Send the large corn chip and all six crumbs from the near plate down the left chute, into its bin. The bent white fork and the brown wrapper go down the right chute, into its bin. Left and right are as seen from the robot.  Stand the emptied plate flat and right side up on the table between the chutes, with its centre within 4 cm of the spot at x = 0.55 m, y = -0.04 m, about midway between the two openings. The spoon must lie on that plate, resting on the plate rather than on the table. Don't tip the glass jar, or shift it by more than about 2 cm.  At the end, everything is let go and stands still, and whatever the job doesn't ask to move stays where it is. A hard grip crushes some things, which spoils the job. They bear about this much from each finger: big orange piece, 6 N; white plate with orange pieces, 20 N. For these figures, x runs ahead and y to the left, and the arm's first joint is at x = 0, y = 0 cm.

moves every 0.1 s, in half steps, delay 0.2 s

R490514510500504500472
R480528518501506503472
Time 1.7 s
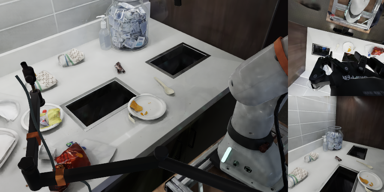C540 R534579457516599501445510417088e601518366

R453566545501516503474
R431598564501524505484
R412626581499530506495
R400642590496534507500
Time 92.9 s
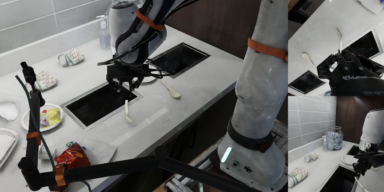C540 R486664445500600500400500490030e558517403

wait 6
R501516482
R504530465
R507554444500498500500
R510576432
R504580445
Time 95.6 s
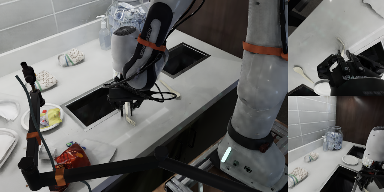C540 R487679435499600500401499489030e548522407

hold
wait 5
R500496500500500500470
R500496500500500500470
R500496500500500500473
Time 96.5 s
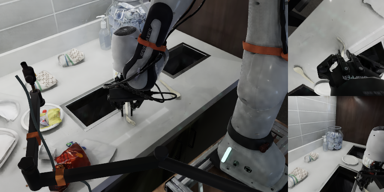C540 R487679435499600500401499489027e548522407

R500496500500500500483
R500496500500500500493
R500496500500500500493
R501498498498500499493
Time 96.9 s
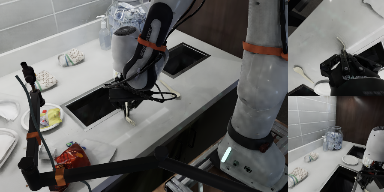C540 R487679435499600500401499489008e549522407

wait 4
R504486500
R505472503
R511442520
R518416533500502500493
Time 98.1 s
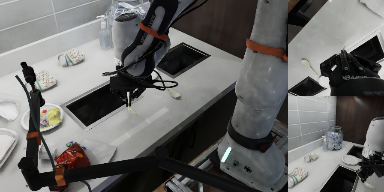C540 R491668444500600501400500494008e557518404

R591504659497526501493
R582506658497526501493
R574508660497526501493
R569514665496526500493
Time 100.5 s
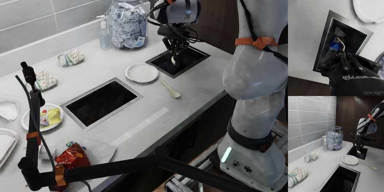C540 R540676533499600500409499541008e559537442

hold
R501494498
R502494497
R502496497
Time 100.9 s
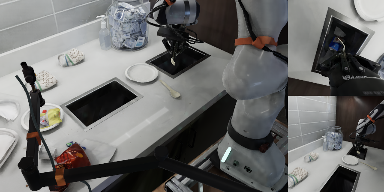C540 R539677533499600500409499541008e558538443

R502496497
R502496497
R502496497
R502496497
R500496496
R500496496
R500496496
R500496496500500500523
R500498496501500498523
R500498496501500498521
R500500496498500499512
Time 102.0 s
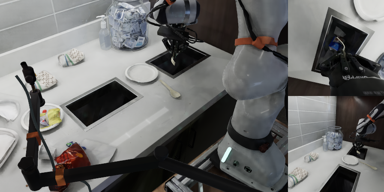C540 R540677534499600500409499541018e558538443

hold
hold
hold
hold
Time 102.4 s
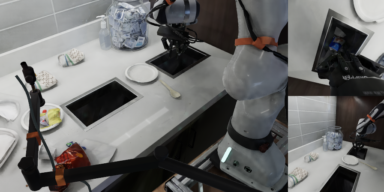C540 R539677533500600500409500541030e558538443

hold
hold
hold
hold
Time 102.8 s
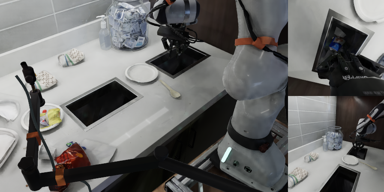C540 R539677533500600500409500541030e558537442

R500484493
R500470484
R488448445503484499500
R481432406503466499500
R464440363501436498500
R454450337503414499500
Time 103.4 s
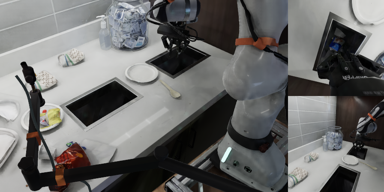C540 R538672529499600499407500537030e560533438

R450464323503400499500
R451474321506394501500
R457478339506398501500
R463480356508406502500
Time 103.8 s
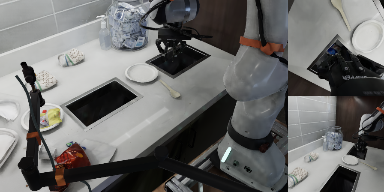C540 R530667505500600497400500494030e562524425

R475482395508428502500
R484484428508446502500
R494490466508466502500
R499494490508478502500
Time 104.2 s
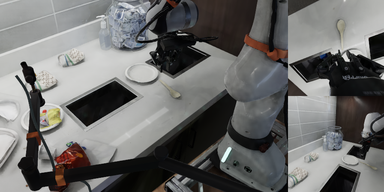C540 R524665486500600496410499457030e565519415

R500498504508486502500
R498500508508490502500
R497500510508494502500
R497500510508494502500
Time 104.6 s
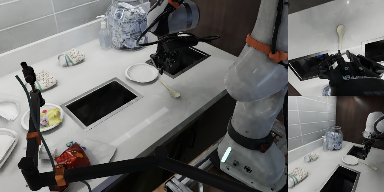C540 R524664483500600497413499452030e567517412

R498500508506494501500
R500500504
R499498502
hold
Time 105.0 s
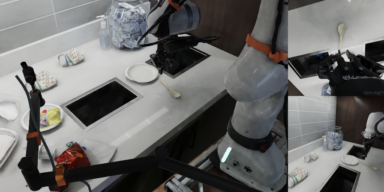C540 R524664484499600500414499449030e567517412

hold
hold
hold
hold
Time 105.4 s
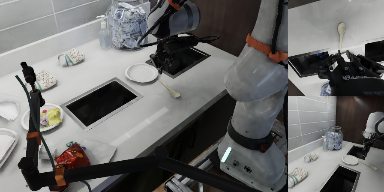C540 R524664484499600500414499449030e567517412

hold
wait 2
R509514484
R521528468500502500500
R531552451500504500500
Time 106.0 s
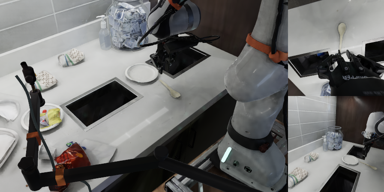C540 R524664484499600500414499449030e567517412

R540570440
R529572454
R516570472
R502556492
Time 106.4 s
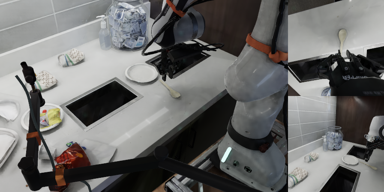C540 R529671476500600500414500449030e566518413

R495546504
R495532509
R495522509
R494516510
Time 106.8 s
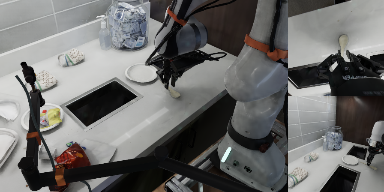C540 R530677474500600501414500449030e565519415

R491514511
R491512511
R492512509
R492512509
R493510508
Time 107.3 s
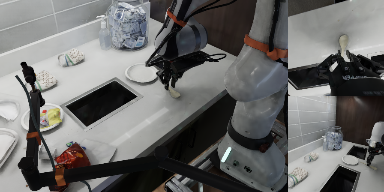C540 R530677474500600501414500449030e564520417

R495508504
R496504502
hold
hold
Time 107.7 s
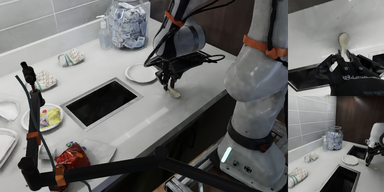C540 R529679476499600500413500451030e563521419

R501496498
R501496498
R501496498
R501496498
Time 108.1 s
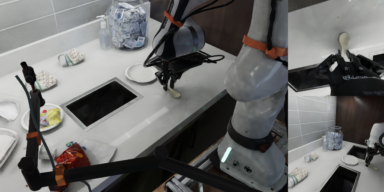C540 R529679476499600500413499450030e562521419

R501496498
R501496498
R501496498
R501496498500502500470
R501496498500502500470
R501496498500502500473
R502496497500500500483
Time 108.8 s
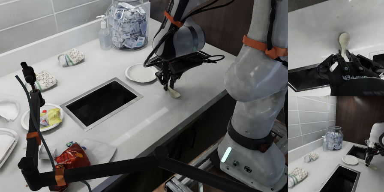C540 R529679476499600500413499450017e562521419

R502496497500500500489
R502498497500500500489
R503500495500500500489
R503500495
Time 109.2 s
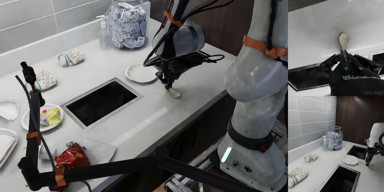C540 R529679476499600500413499451011e563521419

R502500497
hold
hold
R499488502
